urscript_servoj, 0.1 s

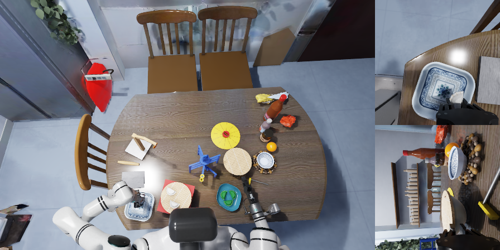R joints -17 109 -121 -31 11 -74 104, 285 -311 66, 97 20 -11, -11 -3 -99, 18. L joints -24 -74 130 115 122 83 26, 210 262 66, 0 0 -100, 100 9 0, 30. Camera 71 -10 1302, 42 -1 -91, -5 -100 -2
servoj([-0.2981, 1.9021, -2.1101, -0.5488, 0.1963, -1.2970, 1.8086]) # right
rq_move(184) # right
servoj([-0.4228, -1.2968, 2.2765, 2.0009, 2.1309, 1.4450, 0.4608]) # left
rq_move(135) # left

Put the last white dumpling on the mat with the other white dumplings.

rq_move(185) # right
servoj([-0.4229, -1.2953, 2.2765, 2.0020, 2.1307, 1.4450, 0.4608]) # left
rq_move(185) # left
